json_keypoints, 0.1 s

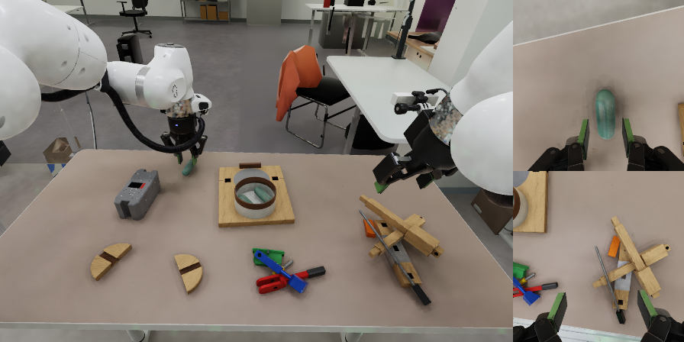R 338 -294 212, 34 6 -94, 17 -99 -1, 82. L 655 199 42, 0 0 -100, -15 -99 0, 44. Camera -78 -1 563, 79 -2 -61, -1 -100 3
{"right": {"points": [297.2, -301.3, 324.8, 329.4, -243.6, 212.5, 346.6, -343.8, 212.0]}, "left": {"points": [654.7, 199.0, 161.7, 650.2, 167.5, 41.7, 659.6, 230.4, 41.7]}}

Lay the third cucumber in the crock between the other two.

{"right": {"points": [297.2, -301.3, 324.9, 329.4, -243.6, 212.6, 346.6, -343.8, 212.1]}, "left": {"points": [655.2, 198.0, 143.3, 651.1, 166.0, 23.3, 660.7, 229.7, 23.3]}}
